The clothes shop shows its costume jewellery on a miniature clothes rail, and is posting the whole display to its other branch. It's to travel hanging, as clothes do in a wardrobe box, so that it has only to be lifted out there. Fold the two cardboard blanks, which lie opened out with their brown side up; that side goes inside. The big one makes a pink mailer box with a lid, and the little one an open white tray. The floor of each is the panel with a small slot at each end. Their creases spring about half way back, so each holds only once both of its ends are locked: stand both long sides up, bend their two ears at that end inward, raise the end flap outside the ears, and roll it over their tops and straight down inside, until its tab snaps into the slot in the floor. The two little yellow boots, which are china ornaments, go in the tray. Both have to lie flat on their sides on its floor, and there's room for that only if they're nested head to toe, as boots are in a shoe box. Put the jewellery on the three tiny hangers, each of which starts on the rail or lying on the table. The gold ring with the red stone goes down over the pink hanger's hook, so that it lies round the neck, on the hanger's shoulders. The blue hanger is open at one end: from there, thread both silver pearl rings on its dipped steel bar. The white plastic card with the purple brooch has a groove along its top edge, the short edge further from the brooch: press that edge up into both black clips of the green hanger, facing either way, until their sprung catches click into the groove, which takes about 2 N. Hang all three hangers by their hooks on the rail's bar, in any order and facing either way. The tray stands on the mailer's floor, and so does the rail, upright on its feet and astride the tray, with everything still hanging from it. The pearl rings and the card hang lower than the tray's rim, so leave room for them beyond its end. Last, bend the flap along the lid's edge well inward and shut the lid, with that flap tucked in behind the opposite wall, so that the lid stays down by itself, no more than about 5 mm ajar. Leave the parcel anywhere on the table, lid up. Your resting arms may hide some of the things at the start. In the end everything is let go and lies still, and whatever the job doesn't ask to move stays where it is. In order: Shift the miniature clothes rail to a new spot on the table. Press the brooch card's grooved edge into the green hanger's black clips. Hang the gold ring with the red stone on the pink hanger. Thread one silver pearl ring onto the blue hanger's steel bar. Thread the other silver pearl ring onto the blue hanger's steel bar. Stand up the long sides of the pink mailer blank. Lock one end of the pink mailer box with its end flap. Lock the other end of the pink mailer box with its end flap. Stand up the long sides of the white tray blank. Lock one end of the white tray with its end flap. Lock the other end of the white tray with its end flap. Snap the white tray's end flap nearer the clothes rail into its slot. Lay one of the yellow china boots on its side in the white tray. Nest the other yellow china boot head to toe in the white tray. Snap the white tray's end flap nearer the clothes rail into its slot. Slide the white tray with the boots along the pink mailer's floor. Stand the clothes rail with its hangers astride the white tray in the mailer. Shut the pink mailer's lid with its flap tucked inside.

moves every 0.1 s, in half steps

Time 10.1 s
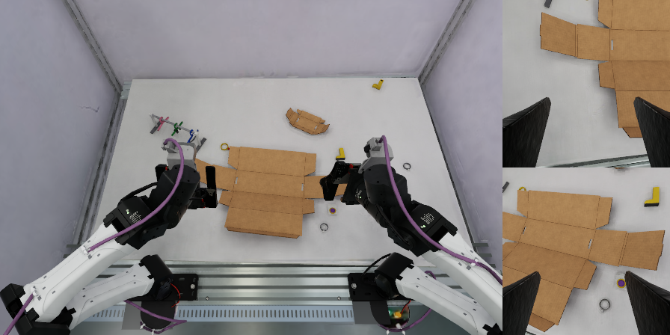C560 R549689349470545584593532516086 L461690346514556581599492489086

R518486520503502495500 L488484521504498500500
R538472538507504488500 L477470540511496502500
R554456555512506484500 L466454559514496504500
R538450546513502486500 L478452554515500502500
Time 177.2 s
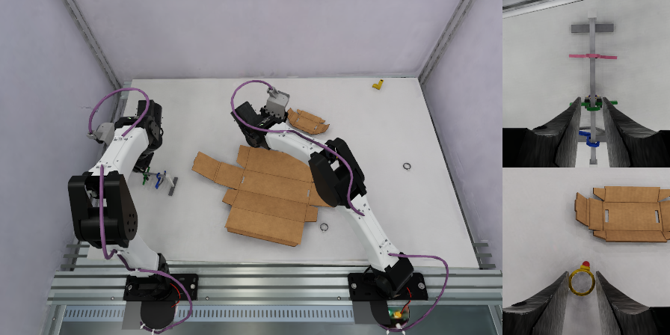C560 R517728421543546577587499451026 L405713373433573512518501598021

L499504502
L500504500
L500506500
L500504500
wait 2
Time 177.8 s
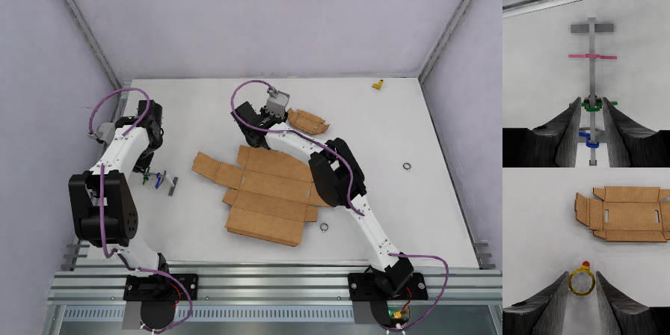C560 R517728421543546577587499451026 L405713373433573511518501598021

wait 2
L503476499499500497500
L508454498499500495500
L518460497497502485507
L527480490494502478507
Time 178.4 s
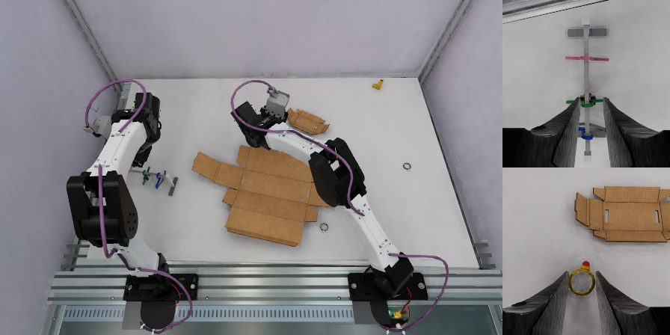C560 R517728421543546577587499451026 L405707375434574513518499598025

L533506480490502473505
L530512480491502476500
L529512487494500478500
L528512491497500477500
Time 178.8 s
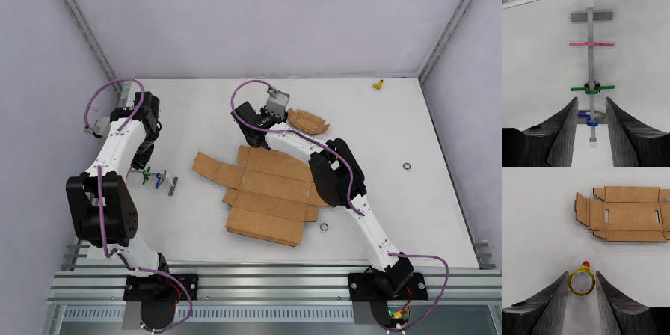C560 R517728421543546577587499451026 L408708373439579511520502598027

L530512492496500475500
L532512493497498473500
L528510496498498476500
L521508496498498480500
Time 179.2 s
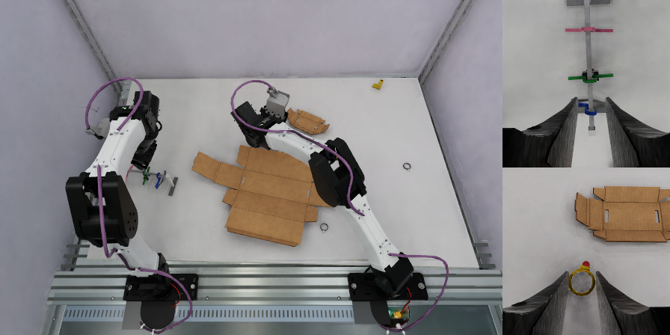C560 R517728421543546577587499451026 L411709373446583510521501598027

L514508496499498486500
L509506496500496488500
L506506497499496490500
L505506496501496491500
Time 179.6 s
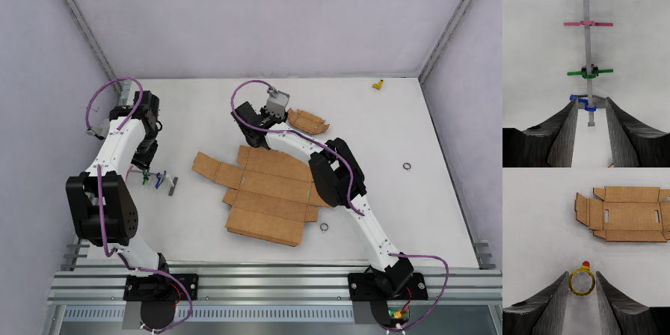C560 R517728421543546577587499451026 L413709373448585510521501598027

L504504498500496493500
L502502497
hold
hold
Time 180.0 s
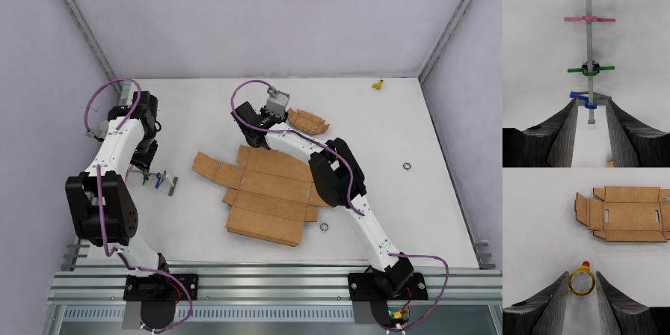C560 R517728421543546577587499451026 L413710372450586509519501598027

hold
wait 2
L490514501500498500500
L483528502500494500500
L483528502500494500500
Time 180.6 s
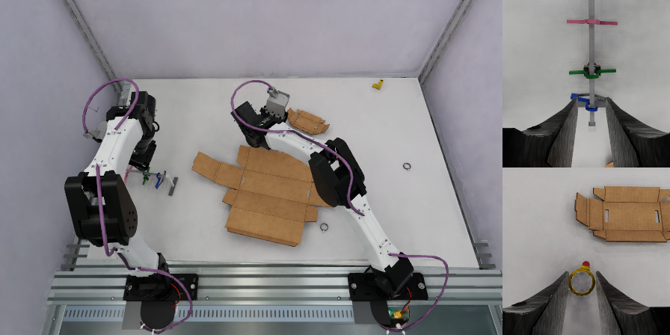C560 R517728421543546577587499451026 L412710372450586508517501598027

L486538501499494502500
L488542500499494502500
L488544500
L488540500
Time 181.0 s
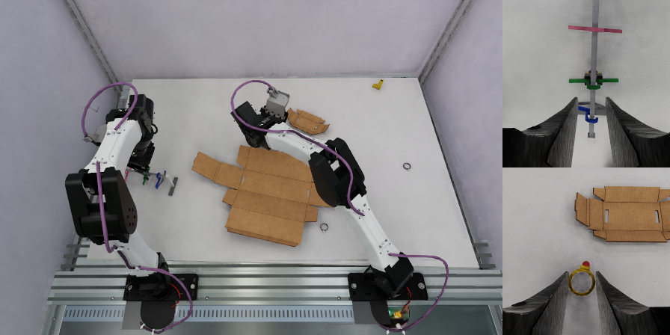C560 R517728421543546577587499451026 L410714372450587506514502599027

L490536501
L495534501
L496530500
L497530498
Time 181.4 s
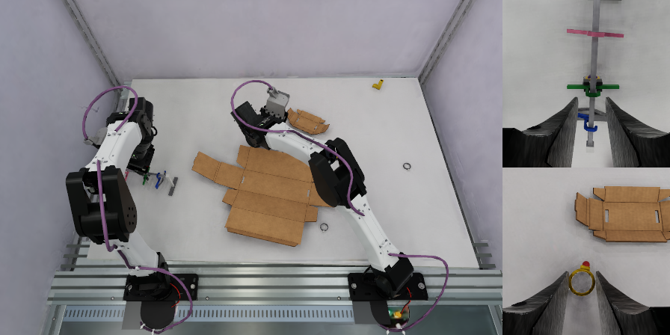C560 R517728421543546577587499451026 L409716372450586506513501599027

L496532500
L497530498
L497526498
L498520496
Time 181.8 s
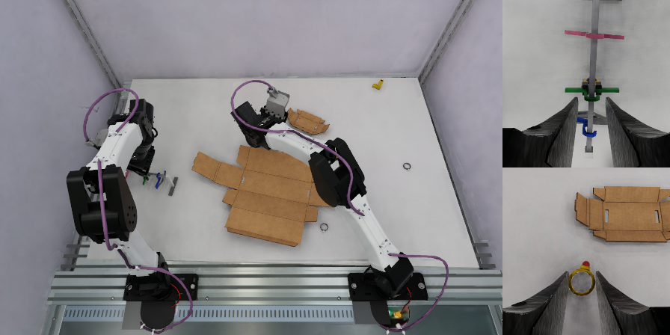C560 R517728421543546577587499451026 L409718373450586506513501599027

L498516496
L499516495
L497516494
L499514495
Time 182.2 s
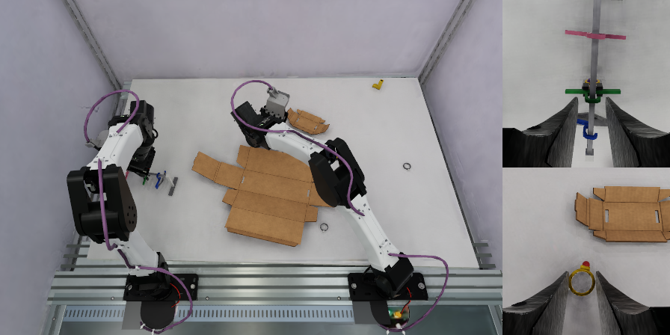C560 R517728421543546577587499451026 L409719372450586506513501599027

L497508498
L497504501
hold
hold
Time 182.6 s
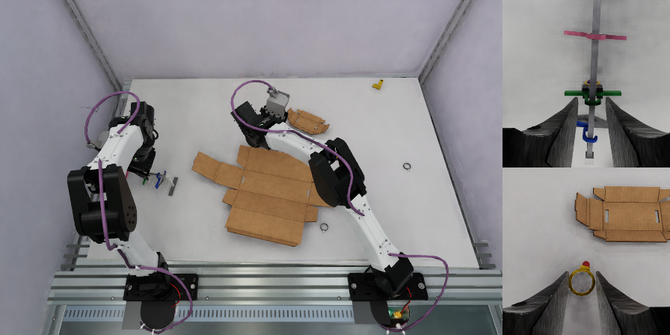C560 R517728421543546577587499451026 L409720372450586506513501599027

hold
hold
hold
L499498497500498500472
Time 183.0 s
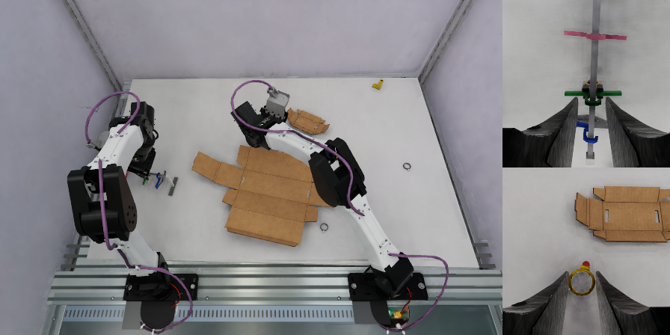C560 R517728421543546577587499451026 L409720372450586506514501599023

L499498497500498500472
L499498497500498500482
L499498497500498500484
L499498497500498500484
L499500497500498500484
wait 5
L503496499
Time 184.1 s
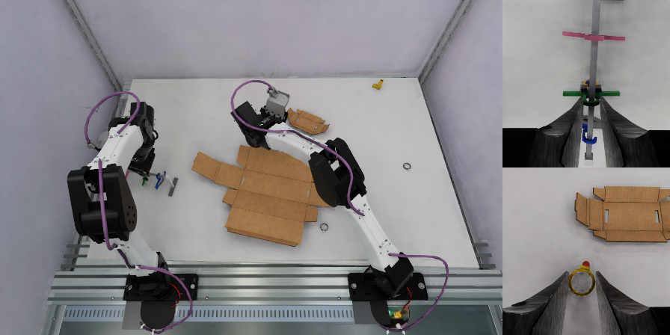C560 R517728421543546577587499451026 L409720372450586506514501599016

L503492499
L510492499
L514492499
L517492498
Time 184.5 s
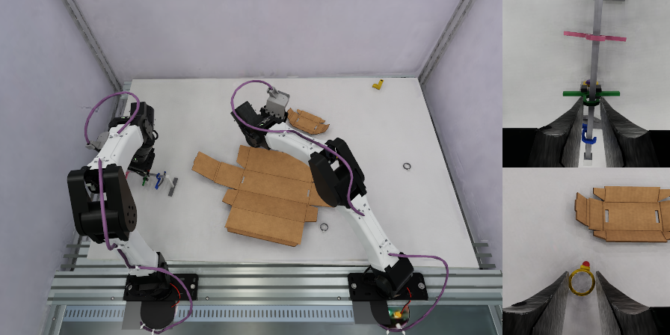C560 R517728421543546577587499451026 L409720372450586506512500599016

L514496499
L513498498
L513498501
L513498501
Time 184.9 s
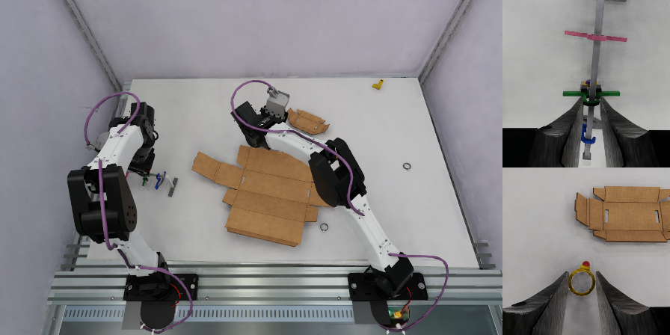C560 R517728421543546577587499451026 L409720372450586505511500599016

L512498500498504499514
L512498500498504499512
L512498500498504499511
L511498502
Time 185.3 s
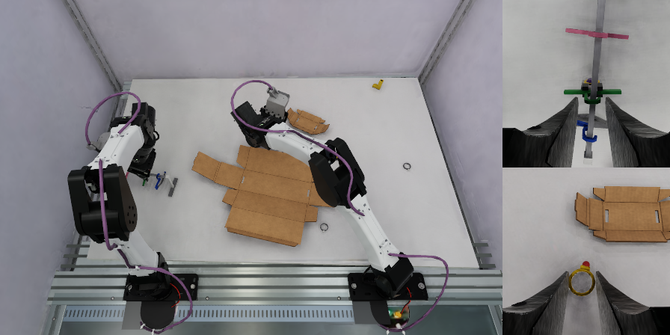C560 R517728421543546577587499451026 L409720371450586505512501599027

L508498502
L503498502
hold
hold
L501498503
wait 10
L508482502
L513466501
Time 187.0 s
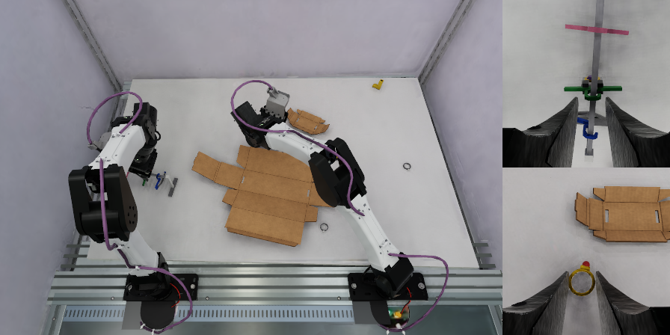C560 R517728421543546577587499451026 L410720371450586505512502599027

L519450499
L520442498
L514456492
L506472490
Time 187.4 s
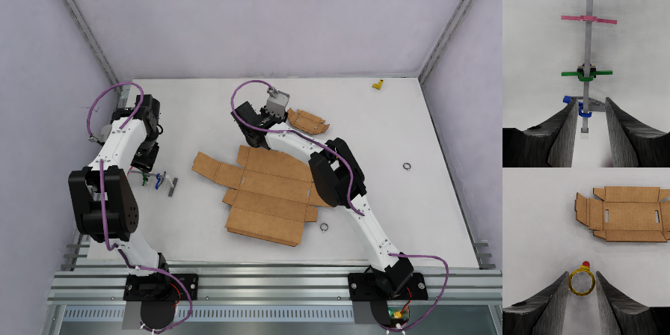C560 R517728421543546577587499451026 L413714373450586506514501599027

L502484489
L500488493
L499488497
L500488500
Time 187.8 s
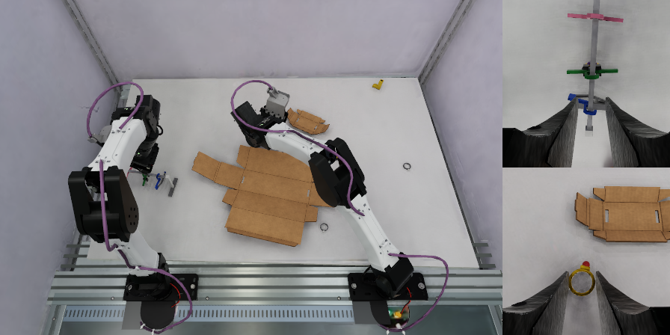C560 R517728421543546577587499451026 L413713371450587504513503599027

L500488500
L499490502
L499494502
hold
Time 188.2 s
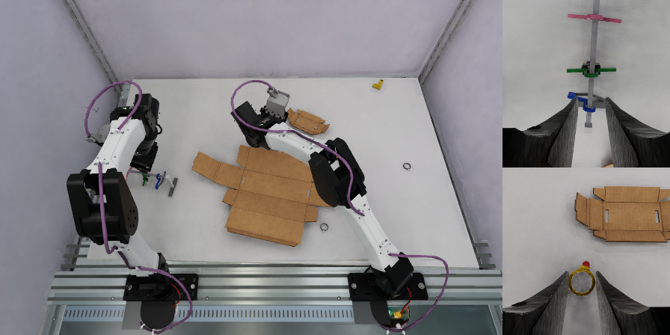C560 R517728421543546577587499451026 L413712371450586505512501599027

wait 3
L496482500502508497500
L492460498503516490500
L480472498510538476500
L471490495516558461500
